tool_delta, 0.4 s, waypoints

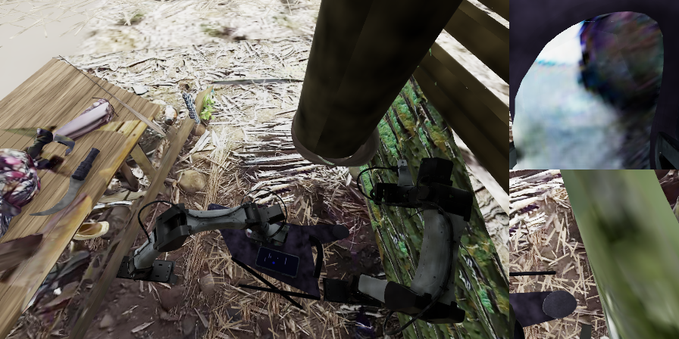R 450 676 323, 2 88 47, 100 2 -7, 98. L 67 941 274, 27 96 6, -31 14 -94, 80. Camera 1378, 2 85 52, 100 -2 0

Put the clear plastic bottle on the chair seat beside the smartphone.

R500500500500500500501 L503498498501501500465
